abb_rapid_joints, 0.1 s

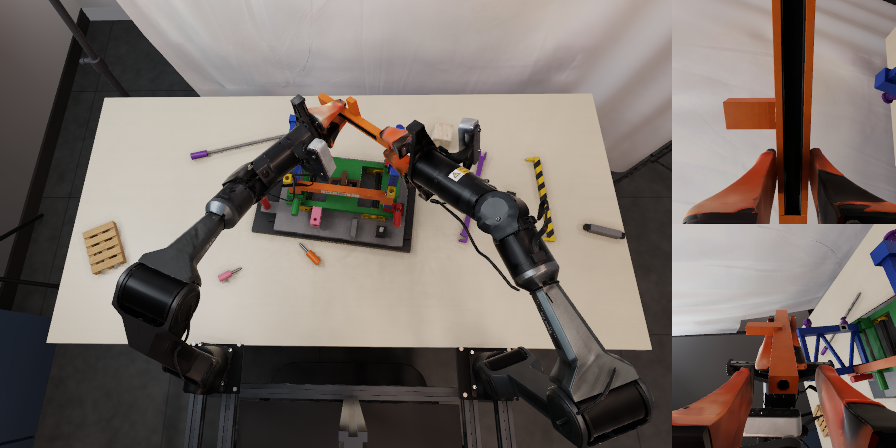R joints 22 76 -67 51 27 35, 358 -75 372, 70 62 -35, -25 -25 -93, 48. L joints -13 105 -68 44 -40 33, 454 15 327, 68 -74 2, -23 -24 -94, 20. Camera 2 -3 980, 33 3 -94, 2 -100 -3
T_ROB_R: MoveAbsJ [21.5,75.9,-66.6,51.5,27.4,35.3], vmax, fine, tool0;
T_ROB_R: g_MoveTo 47.7;
T_ROB_L: MoveAbsJ [-13.5,104.9,-68.5,43.7,-39.6,32.8], vmax, fine, tool0;
T_ROB_L: g_MoveTo 19.8;

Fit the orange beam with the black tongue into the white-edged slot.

T_ROB_R: MoveAbsJ [22.7,78.1,-67.4,53.8,25.1,32.4], vmax, fine, tool0;
T_ROB_R: g_MoveTo 47.9;
T_ROB_L: g_MoveTo 0.0;
